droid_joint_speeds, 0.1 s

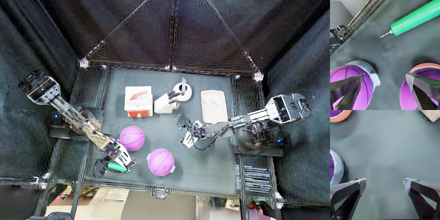R joints 10 -2 41 -22 26 61, -42 -98 83, 7 46 -89, 85 -49 -18, 61. L joints -33 -9 34 5 46 92, -183 166 134, -13 -29 -95, 62 73 -30, 61. Camera -296 0 1042, 39 1 -92, 8 -100 2

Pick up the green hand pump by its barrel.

[0.00, 0.00, 0.00, 0.00, 0.00, 0.00, 0.00, -0.13, 0.18, -0.13, -0.08, 0.24, 0.60, 0.00]
